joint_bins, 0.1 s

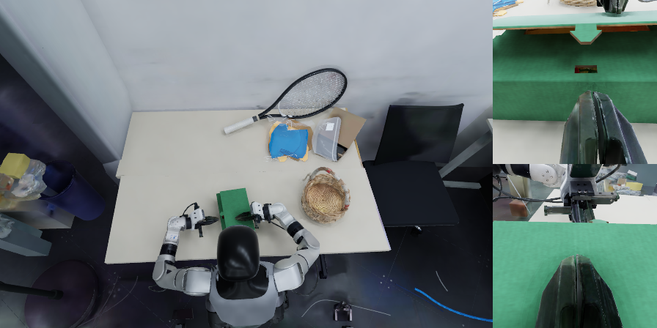R joints -46 -40 43 15 47 -10 63, 254 13 96, -9 99 -12, 100 9 0, 0. L joints -24 52 -13 10 -34 -3 -70, 266 104 65, 19 -94 -30, -98 -19 -2, 0. Camera -118 -13 1174, 50 -2 -86, -5 -100 -1

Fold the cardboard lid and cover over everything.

124 124 129 121 129 136 123 0 131 139 133 107 122 147 141 0
